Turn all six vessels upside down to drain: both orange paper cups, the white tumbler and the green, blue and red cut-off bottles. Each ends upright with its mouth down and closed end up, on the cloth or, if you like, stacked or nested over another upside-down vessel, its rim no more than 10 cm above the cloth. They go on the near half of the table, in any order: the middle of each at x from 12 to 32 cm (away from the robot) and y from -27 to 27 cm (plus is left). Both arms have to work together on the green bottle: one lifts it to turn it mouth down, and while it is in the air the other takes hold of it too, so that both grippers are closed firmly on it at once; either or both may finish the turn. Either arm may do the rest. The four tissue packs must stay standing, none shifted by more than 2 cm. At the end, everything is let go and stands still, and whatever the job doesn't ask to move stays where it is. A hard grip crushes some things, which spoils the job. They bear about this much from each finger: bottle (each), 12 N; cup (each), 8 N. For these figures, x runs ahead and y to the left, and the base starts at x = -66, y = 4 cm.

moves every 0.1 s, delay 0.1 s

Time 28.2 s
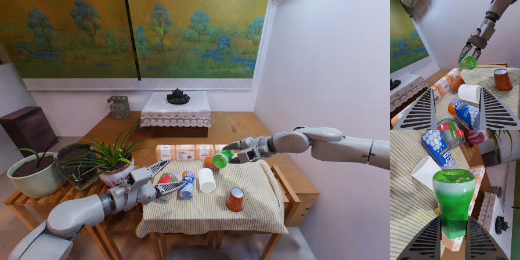C531 R539626400446563556464423552057e626556281 L486615363568523569560536428098e409590221 E500530

R486491485490501531500 L550475519508521513495
R483495483488500530500 L543477519505522514500
R480500480485500527500 L529480519503518513500
R480503479482499525500 L519482517502515511500
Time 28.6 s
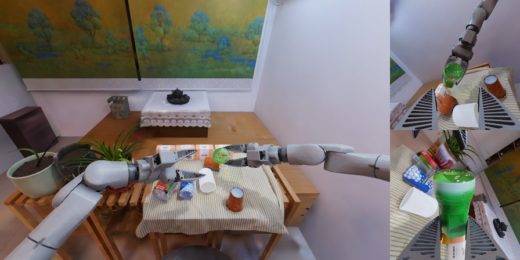C531 R534623395424542549500424565057e625560279 L507608368582532548528550418092e404590247 E500530

R483504483484499518500e488520503 L511487512500510507500
R486505486487499513500 L504490510500505504500
R490503489492500508500 L502496505
R494502492496500503500 L500498502e495492506
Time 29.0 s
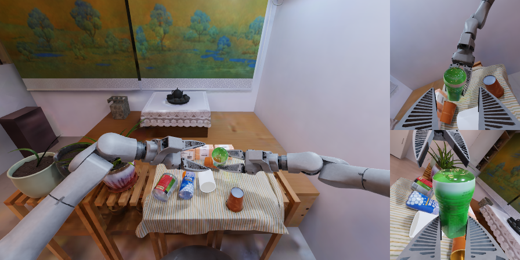C531 R528625388415533541516442580057e622567280 L511604372584539537513552416092e402585264 E500530

R496500496 Le494493503
L498500502
hold
hold
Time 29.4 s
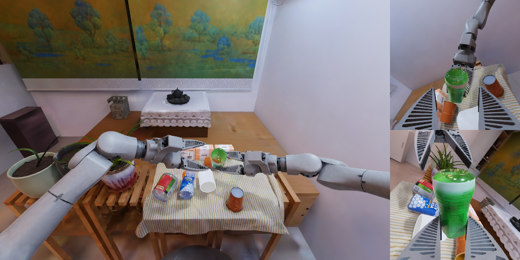C531 R527626387414533540517444581057e621568279 L511604372584540537512552415092e401584265 E500530

hold
L506502502500500500493
L512505504500501500493
L521510510
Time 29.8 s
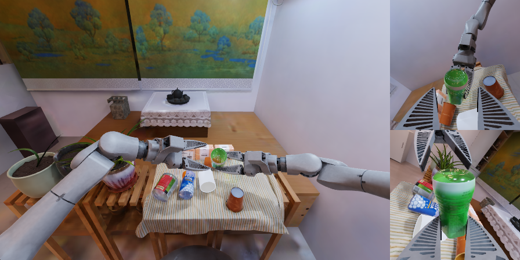C531 R527626387414532540517444581057e621568279 L513605372584540536512551415087e402584266 E500530

L529513515
L528511514
L523508513
L515505509
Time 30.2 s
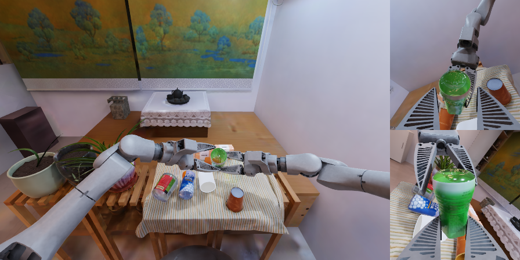C531 R527626387414532540517444581057e621568279 L524611376584540536511551415085e408586272 E500530

L509502507
L504500504
L501499502
hold
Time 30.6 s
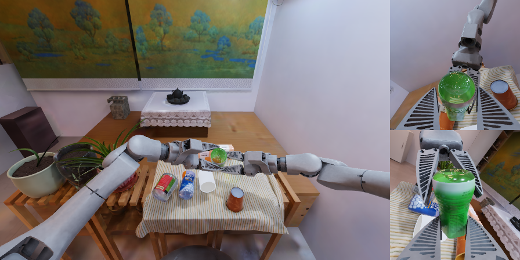C531 R527626387414532540517444581057e621568279 L527612378584540536512551415085e410587275 E500530

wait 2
L500500501501500500488
L500500500501500500488
L500501500500500500495
hold
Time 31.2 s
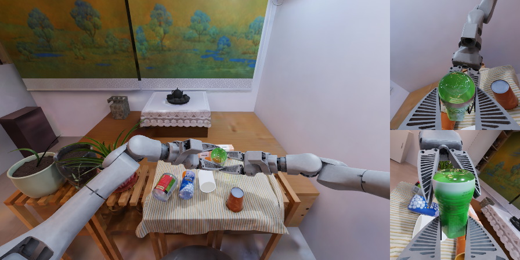C531 R527626387414532540517445581057e621568279 L527612378584540536512552415076e410587275 E500530

hold
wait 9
R500500499500499500518
R500499499500499500518
R500498501501500500511
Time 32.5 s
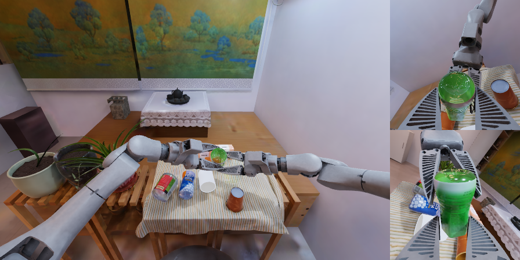C531 R527626387414533540517445582068e621568279 L527612379584540536512552415076e411587275 E500530

R499498501
hold
hold
hold
